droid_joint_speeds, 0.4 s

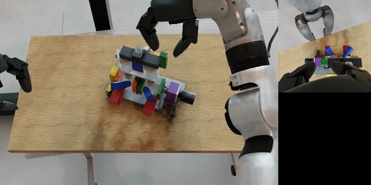R joints -94 -27 33 63 -4 -34 63, 345 -28 320, -44 16 -88, 34 94 0, 30, tips -27 59 124, -24 95 121, -53 37 50. L joints -46 88 -39 21 -28 -11 -44, 281 261 247, -34 -58 -74, 92 -36 -14, 37, tips 20 58 120, 22 102 117, 49 35 47. Camera 1 3 803, 46 3 -89, 1 -100 -3

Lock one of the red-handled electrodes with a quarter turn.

[0.00, 0.00, 0.00, 0.00, 0.00, 0.00, 0.00, 0.63, 0.000, 0.000, 0.000, 0.000, 0.000, 0.000, 0.000, 0.000, 0.000, 0.29, 0.19, 0.05, -0.28, 0.06, -0.30, 0.56, 0.51, 0.001, -0.005, 0.001, 0.001, 0.003, 0.001, 0.000, 0.000, 0.000]
